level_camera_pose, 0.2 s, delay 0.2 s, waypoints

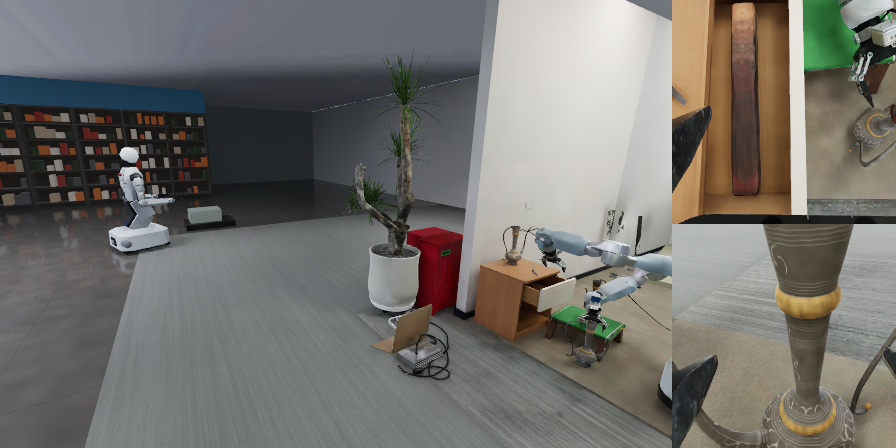R 1526 1059 1669, -59 29 -76, -79 1 62, 98. L 1356 738 1818, 51 82 27, 46 0 -89, 101. Camera 1271, 0 24 97, 100 0 0
R882765667441529424421501562098 L839684704551582527546500411101

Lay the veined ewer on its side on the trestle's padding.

R879777669446546429420500560072 L839684704551582527547500412101
